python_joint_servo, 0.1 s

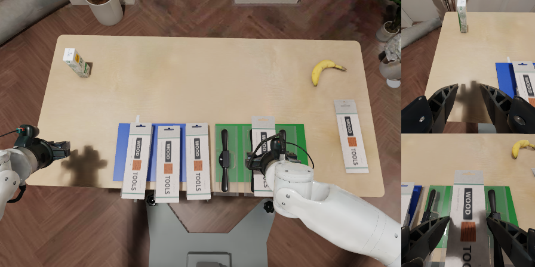R joints -18 -40 -4 -108 124 20 -62, 468 -144 90, 49 3 -87, 5 -100 0, 73. L joints 10 -2 6 -96 -101 43 15, 450 470 140, 50 3 -86, 6 -100 0, 42. Camera 293 32 854, 29 3 -96, 7 -100 -1
right.servo_j([-0.313, -0.692, -0.074, -1.889, 2.168, 0.344, -1.075])
right.gripper.move(0.073)
left.servo_j([0.170, -0.030, 0.100, -1.672, -1.758, 0.744, 0.258])
left.gripper.move(0.042)

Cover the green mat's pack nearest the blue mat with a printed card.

right.servo_j([-0.319, -0.724, -0.068, -1.896, 2.175, 0.321, -1.104])
right.gripper.move(0.067)
